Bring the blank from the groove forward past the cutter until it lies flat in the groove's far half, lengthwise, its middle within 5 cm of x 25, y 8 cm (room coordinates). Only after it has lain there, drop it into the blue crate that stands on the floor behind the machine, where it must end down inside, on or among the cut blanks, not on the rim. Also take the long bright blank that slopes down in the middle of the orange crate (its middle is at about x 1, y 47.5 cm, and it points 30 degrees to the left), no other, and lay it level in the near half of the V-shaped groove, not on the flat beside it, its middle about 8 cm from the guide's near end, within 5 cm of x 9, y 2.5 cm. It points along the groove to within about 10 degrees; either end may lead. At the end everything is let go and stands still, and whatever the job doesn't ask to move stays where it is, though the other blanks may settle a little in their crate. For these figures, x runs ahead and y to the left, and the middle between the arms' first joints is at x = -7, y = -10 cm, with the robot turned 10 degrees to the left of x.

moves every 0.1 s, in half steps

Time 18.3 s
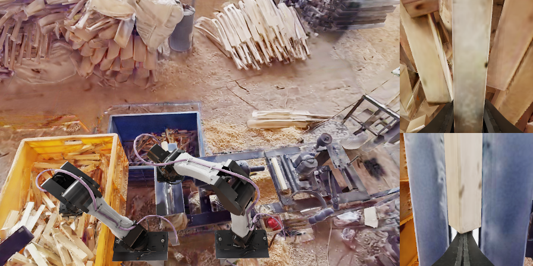C555 R469735353481596520598517513009 L363764317463586465588545517022

R503466520508498498540
R502478542498498492529
R499486566491496484507
R498498580485496479500
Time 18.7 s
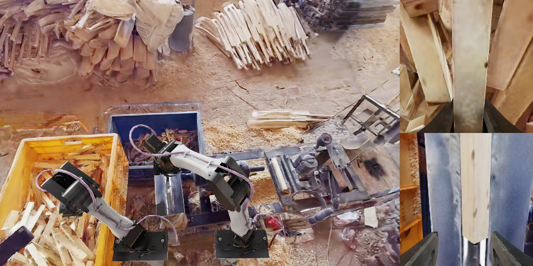C555 R465730362483596520598515513045 L363764317463586465588545518022

R509512565481494477500
R516516537479492477500
R517510513485492483500
R514508509487492485500
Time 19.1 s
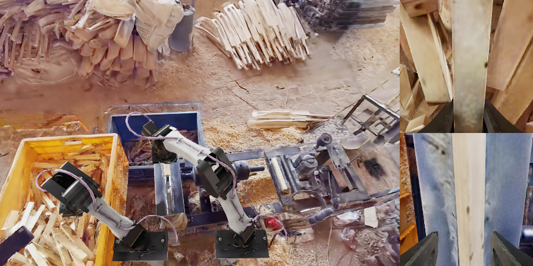C555 R465731371490599513599508513045 L363764317463586465588545518022

R514508509487494487500
R509508518489494487500
R511512515491496490500
R515510513491496490500
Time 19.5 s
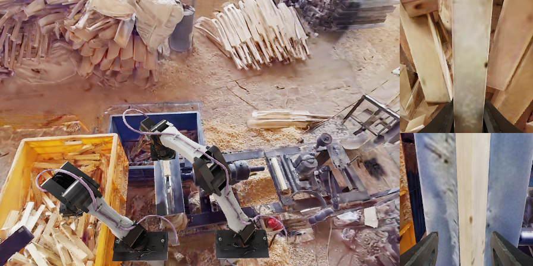C555 R464731374494599510599505514045 L363764317463586465588545518022

R513508511491496490500
R509508514490496492500
R509510512490496492500
R514512505492496492500
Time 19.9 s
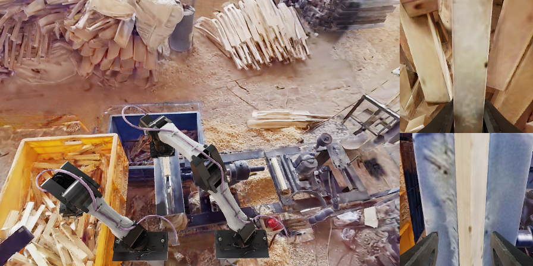C555 R464731377496600507599503514045 L363764317463586465588545518022

R514510499492496494500
R512510495494496494500
R510508498
R508510500
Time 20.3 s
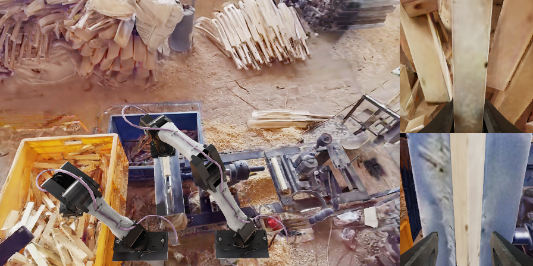C555 R465731376498600506599501515045 L363764317463586465588545518022

R508510502
R506508502
R504504502
hold
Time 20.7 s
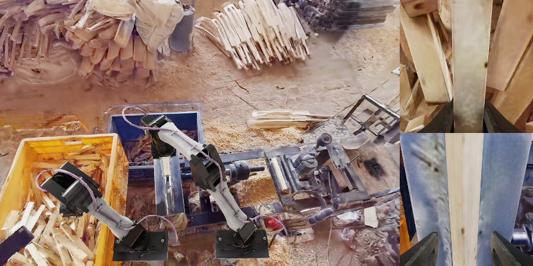C555 R466732376499600504599500516045 L363764317463586465588545518022

hold
hold
R498512506496500500496 L504490500
R497522512492500500500 L508480502
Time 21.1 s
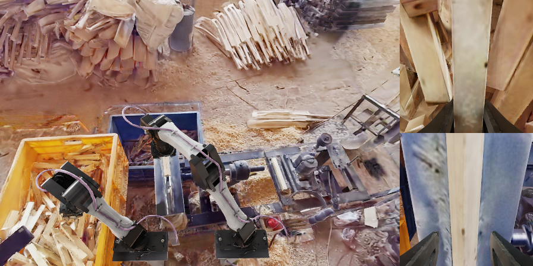C555 R465733377499600504599500516043 L364764317463586465588545518022

R497532512490500500500 L510472502
R500534506490500498500 L512462503
R500530496492498500500 L514454505
R498522496 L512452507
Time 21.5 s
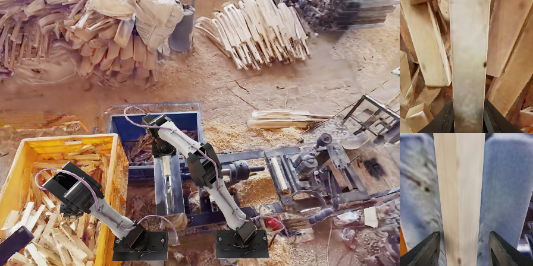C555 R466738379500600500599500516042 L366761317464586464588544519021

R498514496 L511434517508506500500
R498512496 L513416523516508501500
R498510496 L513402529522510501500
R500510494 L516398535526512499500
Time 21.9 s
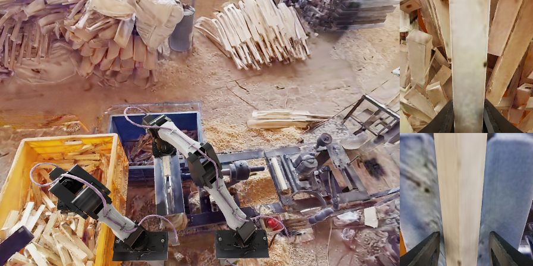C555 R466738379500600500599500516042 L368750318462587469587545521021

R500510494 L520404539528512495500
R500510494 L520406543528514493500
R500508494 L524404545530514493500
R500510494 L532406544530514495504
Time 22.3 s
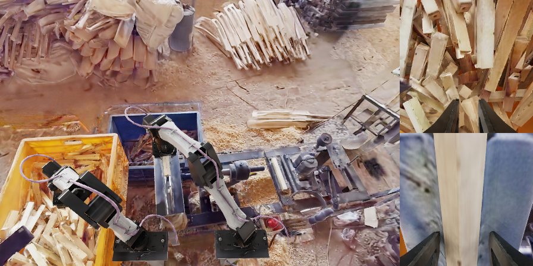C555 R466738379499600500599501516042 L370736322462590480588542524015

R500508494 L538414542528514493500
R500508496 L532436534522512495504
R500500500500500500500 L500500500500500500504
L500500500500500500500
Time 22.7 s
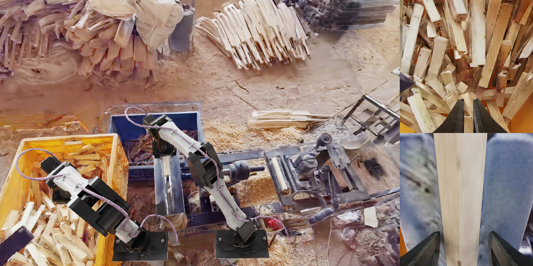C555 R466738379499600500599501516042 L374730324463592486588539526007

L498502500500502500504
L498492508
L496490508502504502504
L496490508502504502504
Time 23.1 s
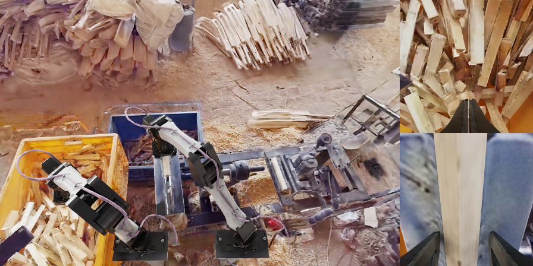C555 R465738379499600500599501516042 L374731323464592485588539527000

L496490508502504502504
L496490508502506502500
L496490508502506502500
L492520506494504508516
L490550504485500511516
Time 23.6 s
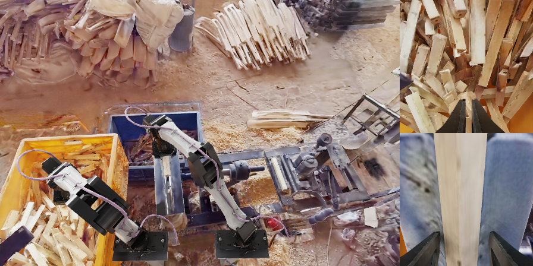C555 R465738379499600500599501516042 L374731324462591484588541525010

L490552502485500511511
L490564498481496511513
L484558497483494515513
L484556499485494517507
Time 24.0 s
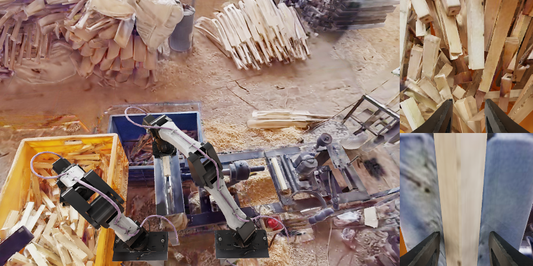C555 R465738379499600500599501516042 L374741323459588476587546520027

L488542497489494513500
L486532495491494514513
L486528497491494514513
L490534496491496512507
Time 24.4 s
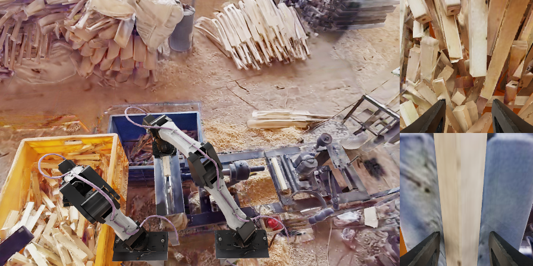C555 R465738379499600500599501516042 L372746323455585471584551519039

L496534496492496508500
L496528496492496508500
L494526496494496508500
L496526496492496508500
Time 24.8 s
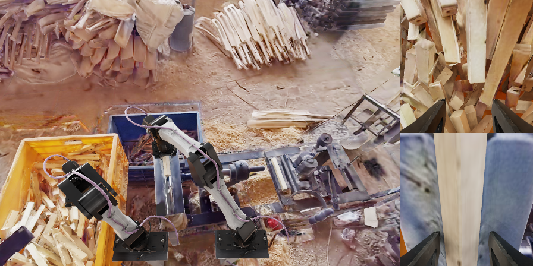C555 R465738379499600500599501516042 L372749323453582468582554518039

L498528494492496506500
L500522494494496506500
L500516494496496504500
L500510492
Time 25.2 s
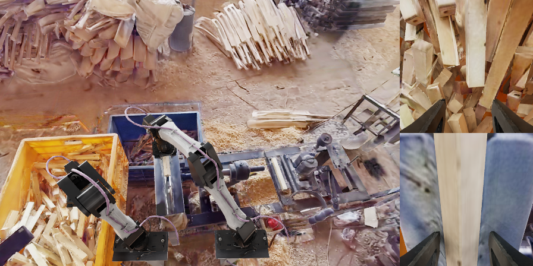C555 R465738379499600500599501516042 L371751323452581466581556518039

L502510494
L502510494
L502512494
L504510494
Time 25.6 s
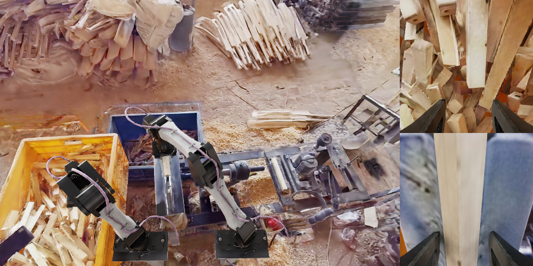C555 R465738379499600500599501516042 L371752323452581465581556518039

L504506496
hold
hold
hold
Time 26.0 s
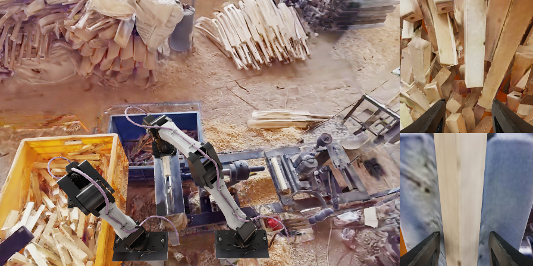C555 R465738379499600500599501516042 L371752323452580465580557518039

hold
R498500500 L493524486498500500500
R496500500 L485542475496498500500
R494500500 L481552471
R494500500 L479534477
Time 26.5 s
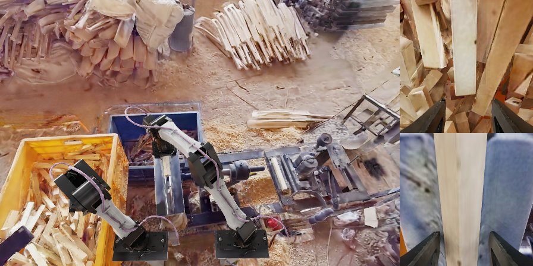C555 R465738379499600500599501516042 L371759319454580462581556518039

R494504500 L475522487502500502500
R494508500 L474516495
R494508500 L478516495
R496508500 L482516493
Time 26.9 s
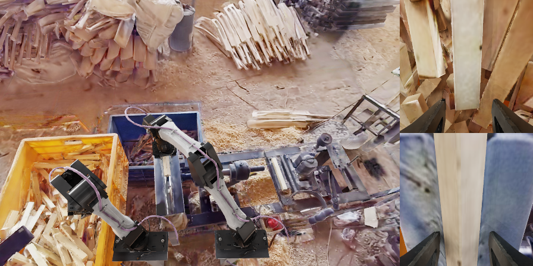C555 R465738379499600500599501516042 L369762317453580462580557519039

R496508498 L484514495
R496508498 L486516493
R496508498 L488516493
R496508498 L488516493
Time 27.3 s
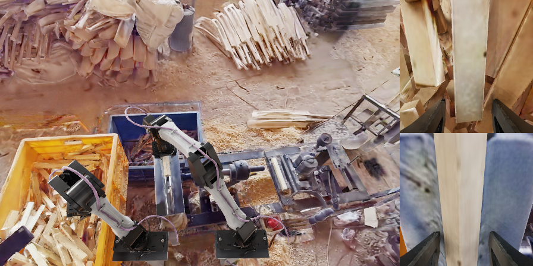C555 R465738379499600500599501516042 L367764316452579462580557519039

R496508498 L486516493
R496508498 L490514496
R496508498 L492508498
R496508498 L496510498
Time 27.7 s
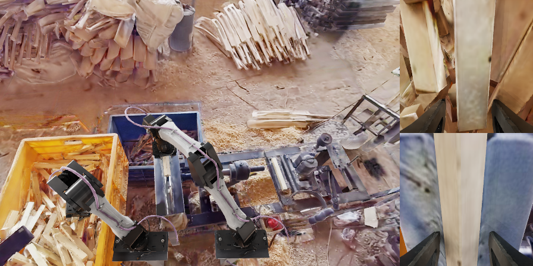C555 R465738379499600500599501516042 L366765316452579462580558518039

R496508498 L498510498
R496508498 L498510496
R496508498 L498510496
R496508498 L500510498
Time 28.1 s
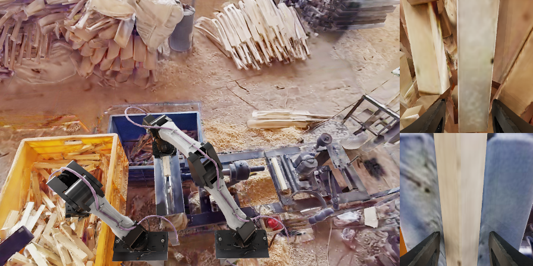C555 R465738379499600500599501516042 L365765316451579463579558518039

R496508498500500500494 L504510498500500496494
R496508498500500500494 L506504500500502496494
R498508498500500498488 L506500502500502496488
R500508498500500498488 L506498502500502496488
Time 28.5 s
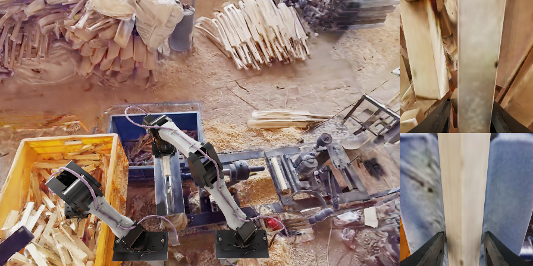C555 R465738379498600500599502516033 L364766315451578462579559519029

R498508498500500498488 L508500502500502496488
R498506500500500498488 L510502504502502494488
R498506500500500498494 L512504505502502492488
R498506498498500498494 L512504503502502494494
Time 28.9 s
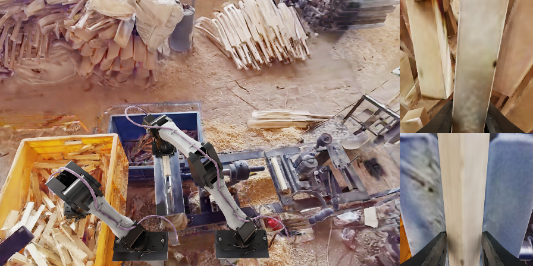C555 R465738379498600500599502516030 L363765315450578462578560519023

R498506500500500498494 L512504503502502494494
R498506500500500498504 L512504503502502494494
R498506500 L512504503502502494504
R498506500 L510504502
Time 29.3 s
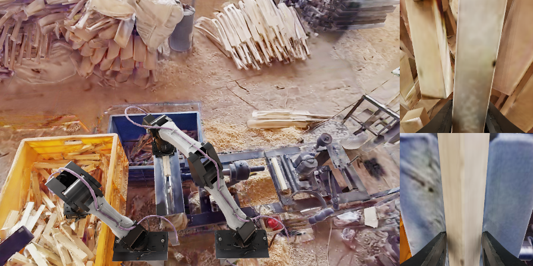C555 R465738379498600500599502516031 L364765315450578462579559519023

R498506500 L510504502
R498506500 L508504502
R498506500 L508504502
R498506500 L508506502
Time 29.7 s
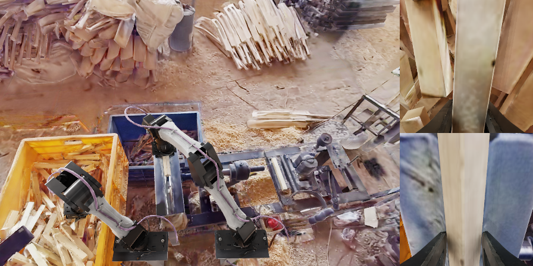C555 R465738379498600500599502516031 L364765315451578462579559519023

R498506500 L508506502
R498506500 L508506502
R498506500 L508506502
R500506500 L508506502
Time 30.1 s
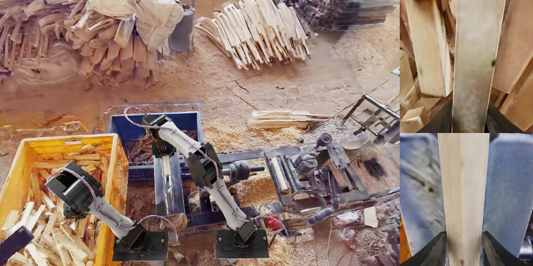C555 R465738379498600500599502516031 L364765315451578462579559519023

R500506498 L508506502
R500506498 L508506502
R500494500 L512496503500502496500
R500482504502500498500 L518488505498504494500
R500468508506500500500 L522480505498504494500
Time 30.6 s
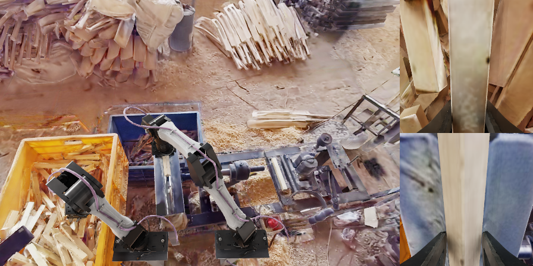C555 R465738379500600500599500516031 L366765316453581464581555519022

R500456510508500502500 L516472503496504500500
R499436516516500505500 L510462502494506502500
R499416524526498507500 L506454502492506502500
R501406526530498509500 L504434508498508502500
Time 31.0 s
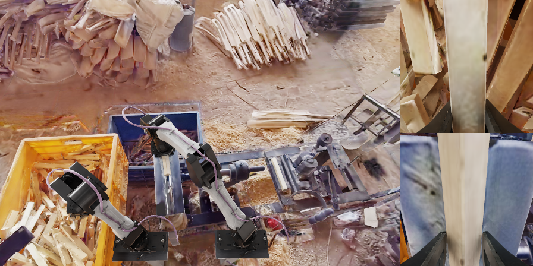C555 R465737380502600503599498517031 L370761317456583466583552520022

R501394530533498512500 L499414514504510502500
R503384530535498514500 L495398520510510502500
R503390526531498514500 L477416515508504510500
R505392528529496513500 L463410520511500517500
